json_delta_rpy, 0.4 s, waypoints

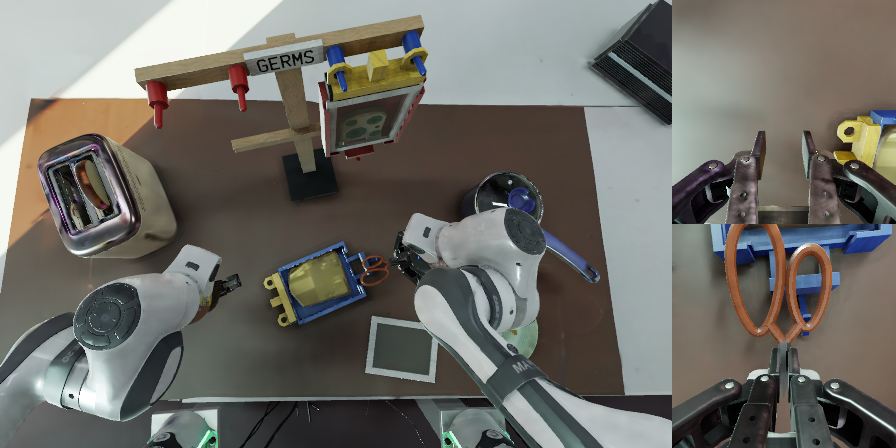R 483 -158 64, -11 30 -95, 95 31 -2, 8. L 417 250 93, 0 0 -100, 39 -92 0, 36. Camera 470 4 763, 15 -2 -99, 0 -100 2

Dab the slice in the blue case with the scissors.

{"right": {"position": {"x": 5.7, "y": -74.6, "z": 8.9}, "rotation": {"roll": -8.1, "pitch": -2.9, "yaw": -6.1}, "grip": 0.00}, "left": {"position": {"x": -0.3, "y": 0.4, "z": 0.2}, "rotation": {"roll": -0.1, "pitch": -0.1, "yaw": -0.2}}}
